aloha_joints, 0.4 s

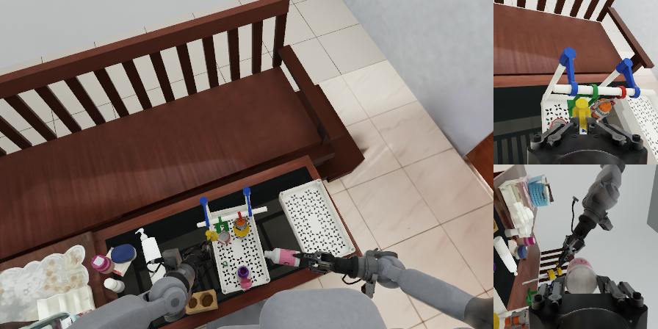R joints -25 14 -60 103 -56 31 52, 284 -90 350, 18 98 3, 16 -6 99, 46. L joints 37 -7 37 -139 -103 -7 -38, 366 182 291, 66 -27 -70, 2 -92 38, 9. Camera 65 52 1461, 44 -1 -90, -3 -100 -1
[0.648, -0.124, 0.644, -2.427, -1.801, -0.115, -0.671, 0.10, -0.444, 0.248, -1.048, 1.803, -0.975, 0.546, 0.915, 0.52]

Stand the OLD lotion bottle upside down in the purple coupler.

[0.656, -0.394, 0.721, -2.389, -1.544, -0.050, -1.004, 0.00, -0.444, 0.249, -1.048, 1.802, -0.975, 0.546, 0.915, 0.00]
